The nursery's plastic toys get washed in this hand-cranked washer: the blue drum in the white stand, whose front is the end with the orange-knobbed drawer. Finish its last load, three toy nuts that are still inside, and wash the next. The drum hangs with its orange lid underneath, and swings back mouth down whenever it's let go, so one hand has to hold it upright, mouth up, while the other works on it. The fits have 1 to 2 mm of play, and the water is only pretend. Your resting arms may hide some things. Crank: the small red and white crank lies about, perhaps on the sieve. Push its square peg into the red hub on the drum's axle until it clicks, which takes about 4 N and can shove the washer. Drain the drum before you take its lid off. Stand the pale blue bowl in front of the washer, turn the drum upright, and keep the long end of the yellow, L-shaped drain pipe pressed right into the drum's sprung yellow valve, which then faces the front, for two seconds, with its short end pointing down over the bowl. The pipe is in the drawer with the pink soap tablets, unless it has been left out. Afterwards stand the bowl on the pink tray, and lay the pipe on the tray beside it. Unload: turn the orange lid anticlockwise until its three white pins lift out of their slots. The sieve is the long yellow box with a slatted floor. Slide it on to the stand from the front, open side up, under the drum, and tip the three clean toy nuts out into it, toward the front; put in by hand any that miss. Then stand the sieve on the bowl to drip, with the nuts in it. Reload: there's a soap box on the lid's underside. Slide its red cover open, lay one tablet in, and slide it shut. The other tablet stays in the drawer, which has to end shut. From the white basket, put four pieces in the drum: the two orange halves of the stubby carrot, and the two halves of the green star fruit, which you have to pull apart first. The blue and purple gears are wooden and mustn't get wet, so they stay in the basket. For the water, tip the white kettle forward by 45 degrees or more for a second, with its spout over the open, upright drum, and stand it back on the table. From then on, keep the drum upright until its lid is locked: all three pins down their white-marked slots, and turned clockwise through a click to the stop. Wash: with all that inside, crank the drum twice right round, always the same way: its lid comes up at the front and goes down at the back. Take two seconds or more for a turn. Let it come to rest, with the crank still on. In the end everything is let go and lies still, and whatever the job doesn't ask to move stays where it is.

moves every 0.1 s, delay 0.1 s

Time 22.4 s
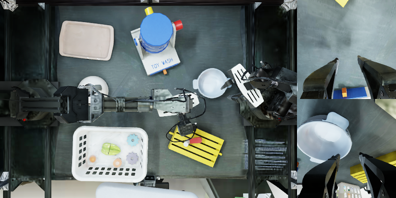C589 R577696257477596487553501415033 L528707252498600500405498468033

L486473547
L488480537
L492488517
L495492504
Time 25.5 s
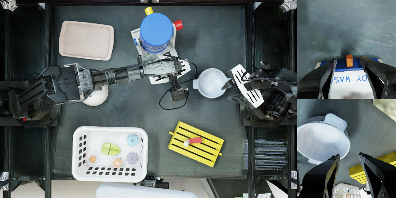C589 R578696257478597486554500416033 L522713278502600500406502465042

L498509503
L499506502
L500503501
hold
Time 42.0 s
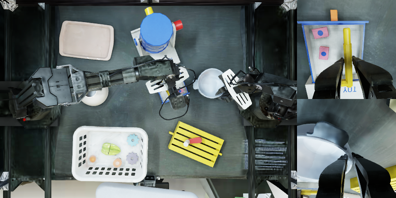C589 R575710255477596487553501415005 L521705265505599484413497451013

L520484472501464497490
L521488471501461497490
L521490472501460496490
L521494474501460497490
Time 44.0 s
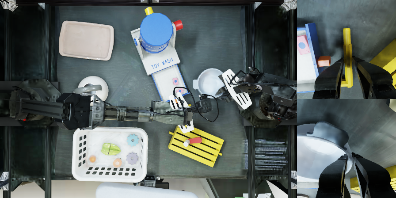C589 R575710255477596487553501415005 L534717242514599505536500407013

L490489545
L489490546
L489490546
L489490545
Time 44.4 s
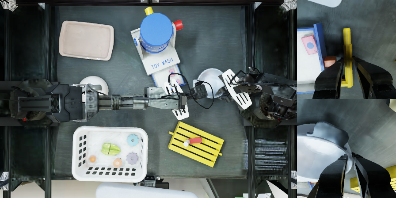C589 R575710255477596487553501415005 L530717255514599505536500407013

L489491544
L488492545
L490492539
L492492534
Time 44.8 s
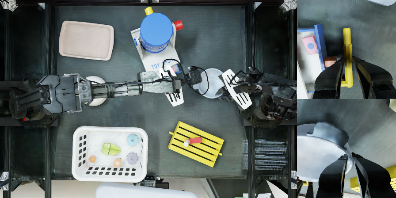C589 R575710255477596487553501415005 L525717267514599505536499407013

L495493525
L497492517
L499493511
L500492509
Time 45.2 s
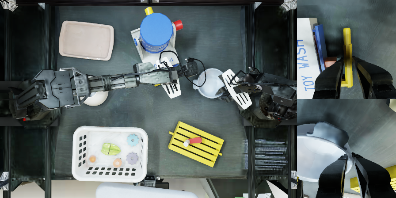C589 R575710255477596487553501415005 L524716272515599505537499407013

L501492508
L501491508
L501492508
L501492508
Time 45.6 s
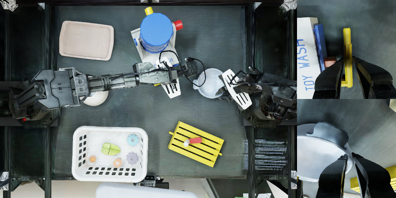C589 R575710255477596487553501415005 L524716272515599505537499407013

L500494507
L501496505
L500499502
hold
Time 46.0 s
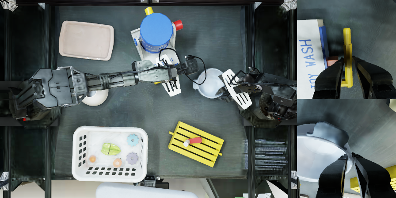C589 R575710255477596487553501415005 L524715273516599506537499407013

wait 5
R501492500 L502492496
R501484500 L502485493
R495470500500492500496 L502470487499495498490
R491460500501483500496 L502458479497490495490
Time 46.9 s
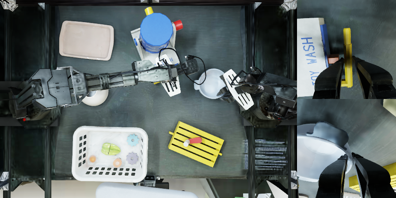C589 R575705255479597485556500417005 L523711273514599506539500408013

R479462499501473501496 L487447476494480491490
R468468496501467501496 L471445476491472490490
R460485500500463501496 L457450483489466489490
R457498504500462500496 L451457490488464489490
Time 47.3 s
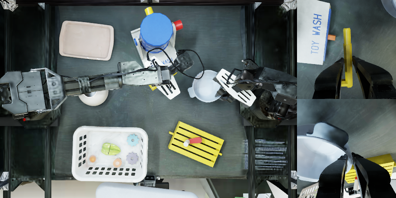C589 R567695253486597479583501445005 L515692267525597505566487426013

R456510513500462501496 L447469501489464489490
R456517516500463501496 L445479511488463489490
R462516518500470501496 L445490521488462489490
R467512518501476502496 L445497528488462490490
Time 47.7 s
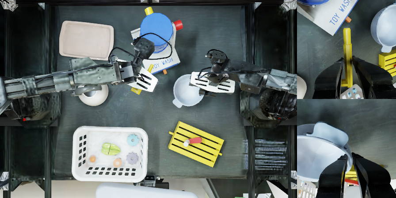C589 R553701258497597475599500487005 L496679271538592508588467466013

R472506517501482502496 L450506538488463491490
R475502517501485502496 L455510546488463490490
R479501517500488502496 L469515548489468492490
R481501517500490502496 L482517547490472493490
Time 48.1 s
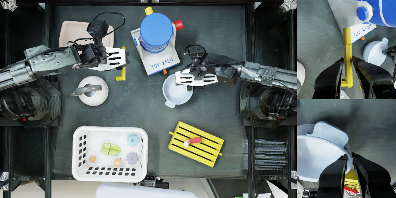C589 R545705262502597475600500508005 L480678286546587516587452511013

R487505512500495502496 L500517533491481496490
R492508508 L513515522493487498490
R494508506 L520514511495494501490
R495507505501501503496 L525510507497497501490
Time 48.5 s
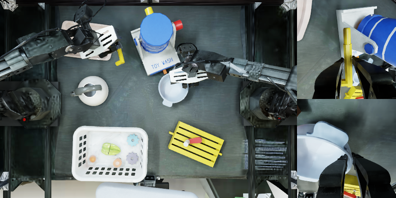C589 R542709264504597475599499513005 L480680297547586520580449531013

R497502504 L524510505
R500500502 L522510503
R501499502 L519510501
R501499502 L516509500498501502490
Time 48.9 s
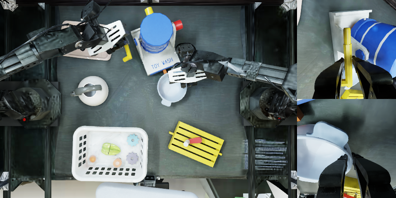C589 R541710265502597475599501513005 L485680300547586521579448532013

R501499502 L512510498498501502490
R500498502 L509510497498501502490
R500498502 L508509496
R500498502 L506511496498501502490
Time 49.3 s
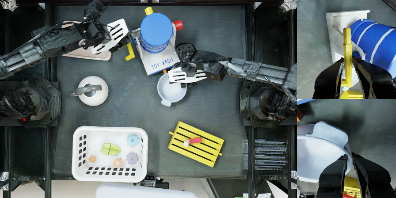C589 R541710265502597475599501513005 L486680300547586521579449532013

R500498503 L507510496
R500499502 L507511496498501502490
R499498502 L506507496
R501499502 L503504498
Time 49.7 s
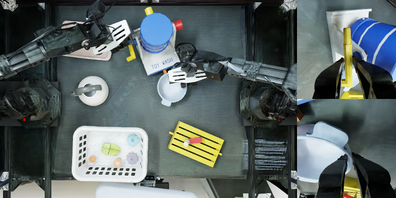C589 R541710265502597475599501513005 L488682300546587519581450532013

R500498502 L502502499
R500498502
R499498503
R500498503
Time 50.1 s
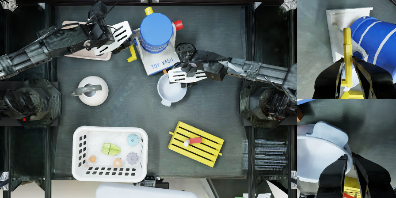C589 R541710265502597475599501513005 L488682299546587519581450532013

R500499502
R500498502501500501522
R500498502501500501522
R500498502501500501516
R500497501
R500485501
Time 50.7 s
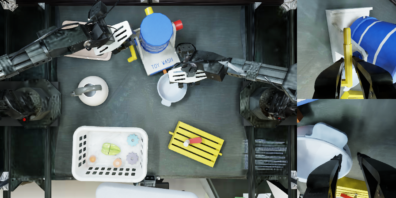C589 R542710265502597475599501513025 L488682299546587519581450532013

R499474501
R499462499499504500500
R496454498499507501500
R498459484496514500500
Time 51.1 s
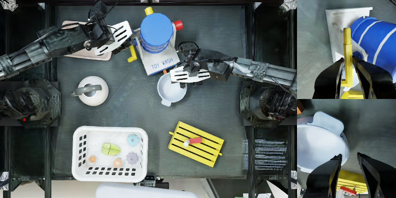C589 R543700264503597474600499509025 L488682299546587519581450532013

R500467469494520500500
R501475450491527499508
R505481435489532498508
R506483430487536498510
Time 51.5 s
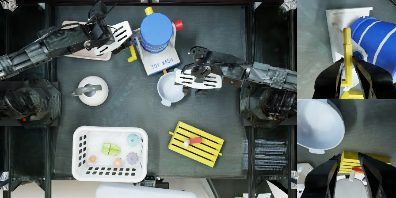C589 R544691250495594465597496475032 L488682299546587519581450532013

R506484430487536498507
R506486433488534499506
R506488435488532498500
R502499446490525499500
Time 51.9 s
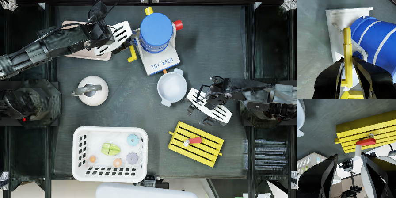C589 R547686227479588457576487436040 L488682299546587519581450532013

R498509457492518499500
R495517472496510499500
R496519481498505499500
R497515490
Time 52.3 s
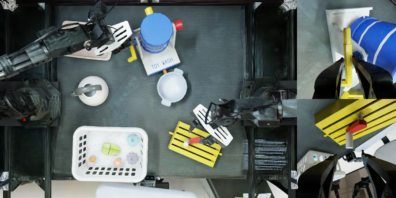C589 R546689216472585456565483426040 L488682299546587519581450532013

R499508494
R501505497
R502504497
R502504497
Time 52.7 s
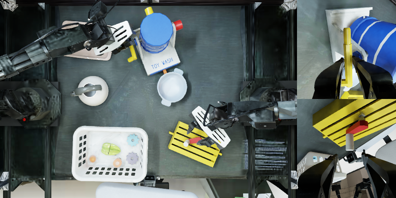C589 R545690215472585456564482425040 L488682299546587519581450532013

R501504497
R501503497
R501501498
hold
hold
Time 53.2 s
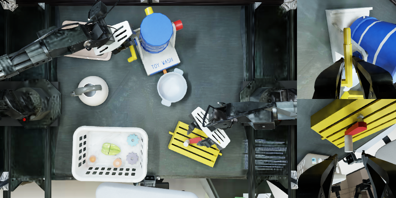C589 R545691214473585455564481425040 L488682299546587519581450532013

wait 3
R496512493
R492525487
R489531484
R488532484500501501500
R491523489
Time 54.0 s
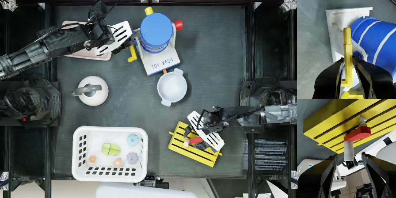C589 R542700209473585455563481425040 L488682299546587519581450532013

R494514493
R497506498
R499502500
hold
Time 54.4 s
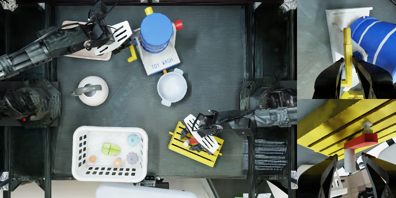C589 R541704207473585455562480424040 L488682299546587519581450532013

R500498501
R500499502501500501460
R500498502501499501460
R499497501500499501474
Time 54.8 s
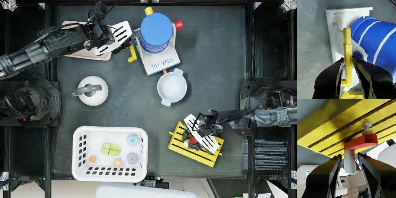C589 R541704207473585455563481424017 L488682299546587519581450532013

R499497500500499501483
R499497501500500501483
R498497502500500501483
R498497501
R498498502
R498498501
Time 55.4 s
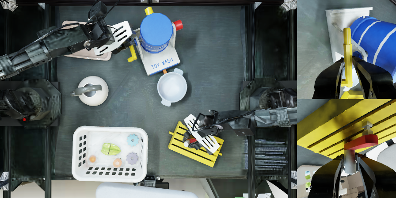C589 R542704207473585455563480425017 L488682299546587519581450532013

R498498501
R499498501
R498499501
R498499500
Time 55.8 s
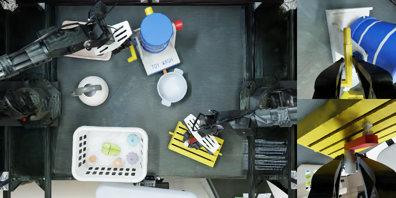C589 R541704208473585455563481425017 L488682299546587519581450532013

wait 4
R500490500
R499481500
R499465501500500501490
R499455501501499502490
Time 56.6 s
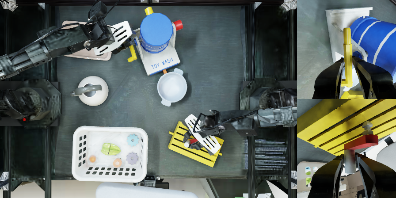C589 R541698208473585455563480425017 L488682299546587519581450532013

R501456514504493509490
R503464526507486515490
R506475550512480521490
R510484567517477522490
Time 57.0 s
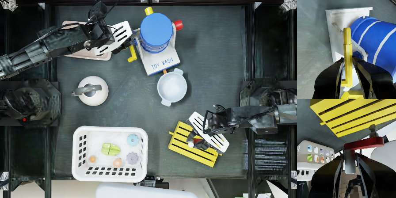C589 R542683216465583456577499436017 L488682299546587519581450532013

R513492574520476521490
R514495572522475520490
R514496568523473518490
R513496564523472516490
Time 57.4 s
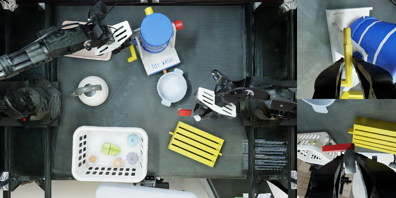C589 R545680242454582466588538471017 L488682299546587519581450532013

R513496561523471514490
R510494561523471514490
R508494560523470513490
R507495559522470513490
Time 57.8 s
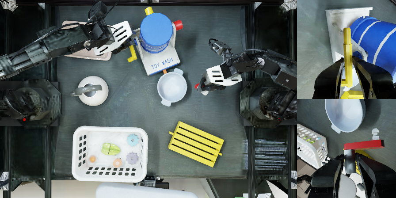C589 R549678264450582473580556520017 L488682299546587519581450532013

R506494557522469513490
R506494557522469512490
R506494556522469512490
R506494556522468513490
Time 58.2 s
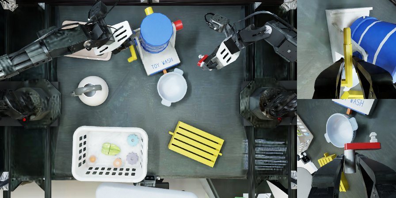C589 R552676284447581476553554566017 L488682299546587519581450532013

R506494556522468513490
R506493556522469513490
R506493557523469513490
R506493559524469513490
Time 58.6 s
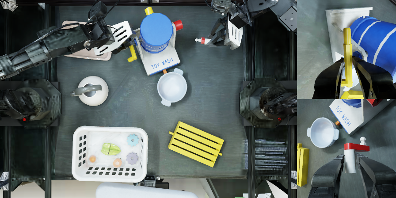C589 R554674304444579477510534593017 L488682299546587519581450532013

R503493556522472512490
R499492553521474511490
R487494535516477509490
R477495519513479507490
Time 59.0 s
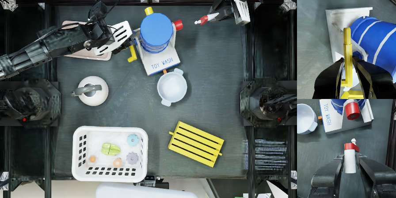C589 R555672323441578479474507596017 L488682299546587519581450532013

R473498504506487504490
R471497495502493503490
R480497494500497502490
R488498497
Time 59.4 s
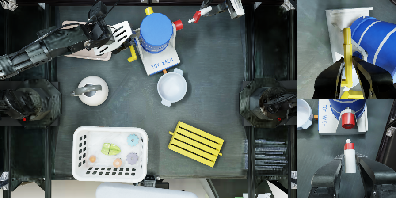C589 R547672323441577476462500593017 L488682299546587519581450532013

R493499499
R495498499
R495498499
R495497499
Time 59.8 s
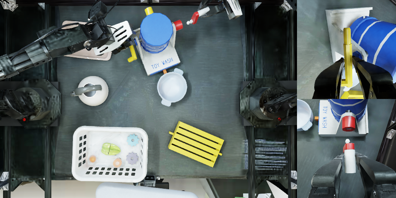C589 R547671323441577476462500593017 L488682299546587519581450532013

R496498499
R497500498
R498499499
hold
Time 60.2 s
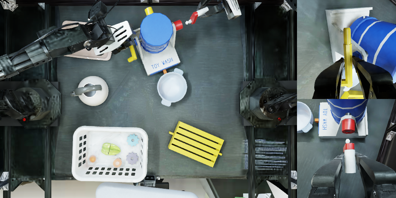C589 R546671323441577475462500593017 L488682299546587519581450532013

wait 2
R498500500
R497498501501501500490
R495498500
R496498500500502500490
R497498499
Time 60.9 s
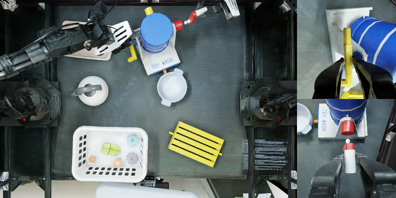C589 R544671322440577476463500593017 L488682299546587519581450532013

hold
hold
hold
R500498500
hold
hold
hold
hold
R500498500
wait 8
R497500498
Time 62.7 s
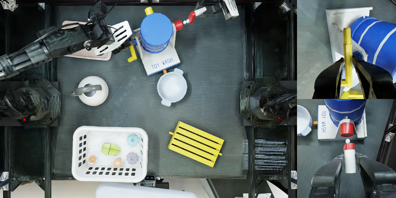C589 R544670322440576477464500593017 L488682299546587519581450532013

R494499497
R490500495
R489501495
R488500495
R488500494
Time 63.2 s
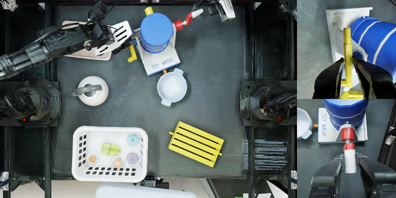C589 R540670320440577477464500593017 L488682299546587519581450532013

R488499494
R489499494
R488500492
R487499492
